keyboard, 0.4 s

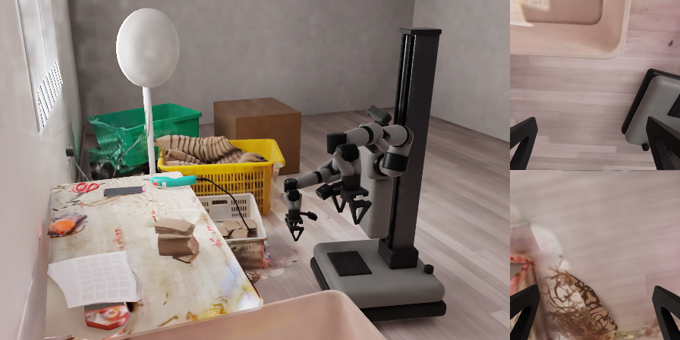R 187 1099 2108, 2 100 -3, 13 -4 -99, 89. L 285 644 1364, 0 100 -1, -39 1 92, 89. Base. Camera 859, 0 34 94, 100 0 0

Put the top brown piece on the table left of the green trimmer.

R> x1 B 19 6 -2.2
